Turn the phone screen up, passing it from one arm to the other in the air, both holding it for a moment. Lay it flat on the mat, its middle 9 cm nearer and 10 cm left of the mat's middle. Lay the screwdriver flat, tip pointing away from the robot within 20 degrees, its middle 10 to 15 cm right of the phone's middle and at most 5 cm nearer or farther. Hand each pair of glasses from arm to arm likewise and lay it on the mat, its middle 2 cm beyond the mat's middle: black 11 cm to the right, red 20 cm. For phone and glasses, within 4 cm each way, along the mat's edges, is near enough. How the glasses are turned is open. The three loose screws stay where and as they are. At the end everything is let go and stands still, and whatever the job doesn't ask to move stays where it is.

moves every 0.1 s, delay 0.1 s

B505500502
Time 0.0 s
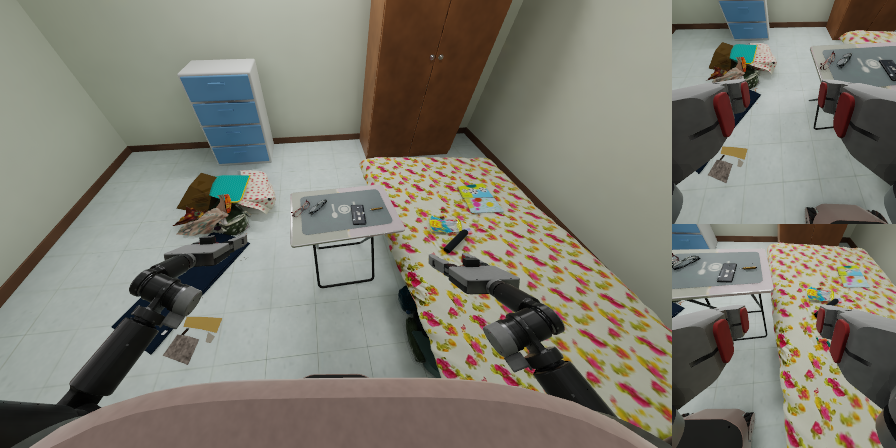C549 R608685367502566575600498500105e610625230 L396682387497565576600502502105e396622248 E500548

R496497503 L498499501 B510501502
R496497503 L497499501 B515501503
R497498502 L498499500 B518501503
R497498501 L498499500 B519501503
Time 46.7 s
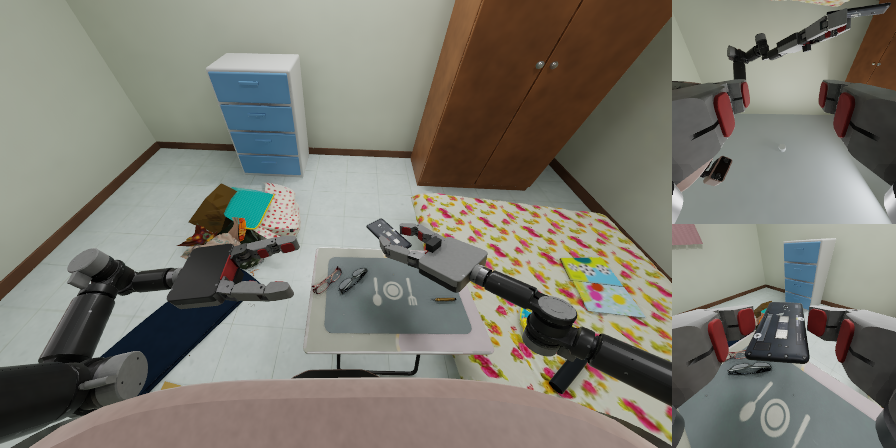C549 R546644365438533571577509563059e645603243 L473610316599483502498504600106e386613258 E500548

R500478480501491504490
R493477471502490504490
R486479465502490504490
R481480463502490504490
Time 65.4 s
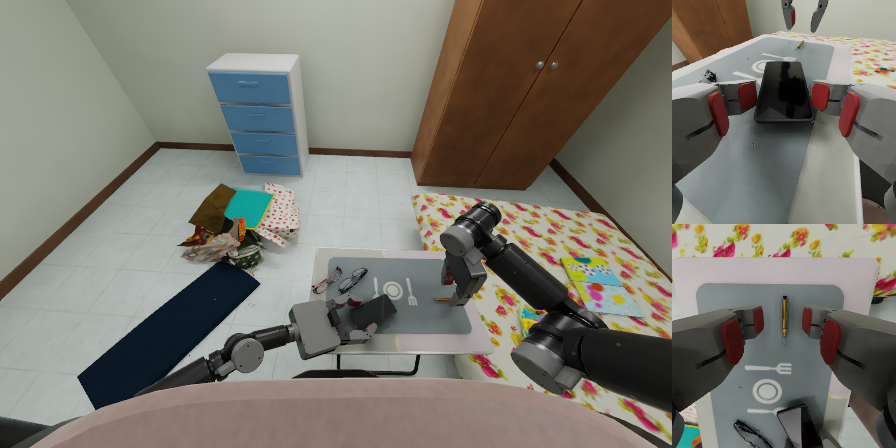C549 R606691336520598501499501400061e608604281 L531698320582545534538502407061e412624243 E500548

hold
hold
hold
R500501500500500500506
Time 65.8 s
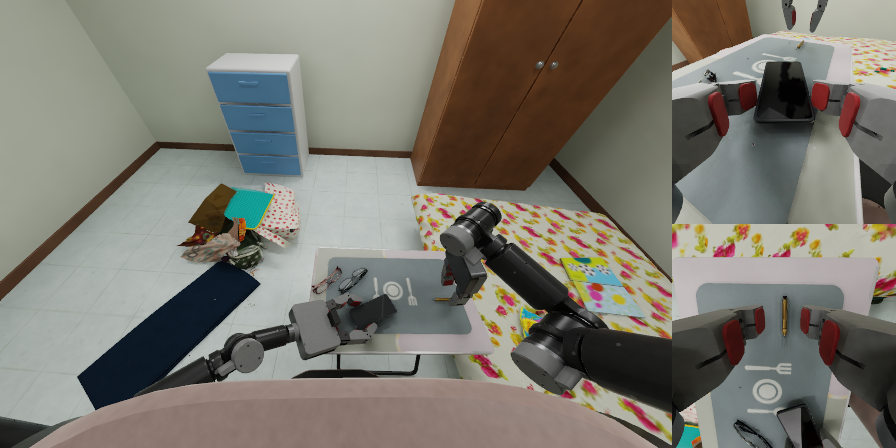C549 R606691336520598501499501400064e608604281 L531698320582545534538502407061e412624243 E500548

hold
R500500500500500500505
hold
hold
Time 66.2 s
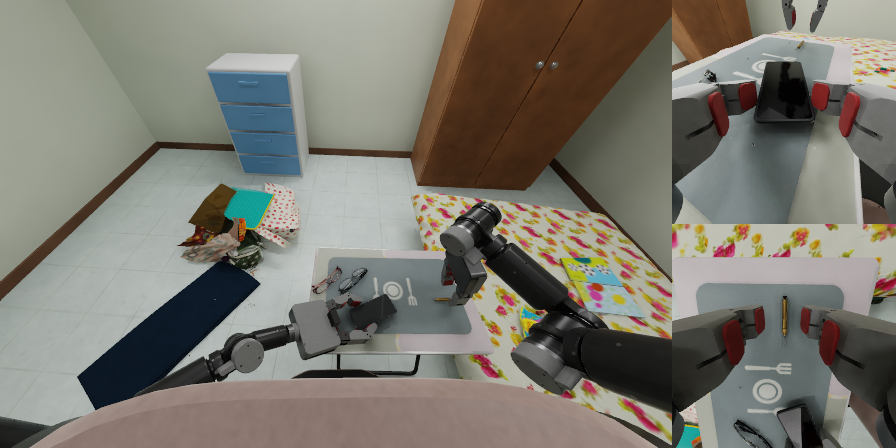C549 R606691336520598501499501400062e608604281 L531698320582545534538502407061e412624243 E500548

hold
hold
R500500500500500500506
hold
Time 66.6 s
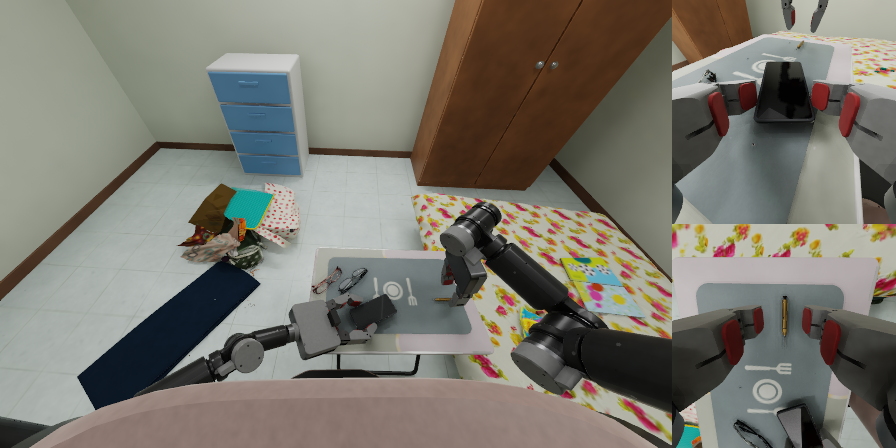C549 R606691336520598501499501400059e608604281 L531698320582545534538502407061e412624243 E500548

hold
hold
hold
R500500500500500500507
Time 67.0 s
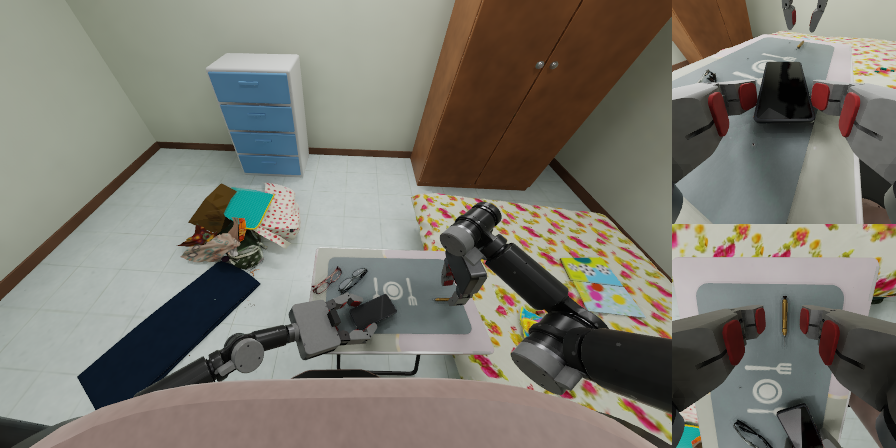C549 R606691336520598501499501400064e608604281 L531698320582545534538502407061e412624243 E500548

hold
hold
hold
hold
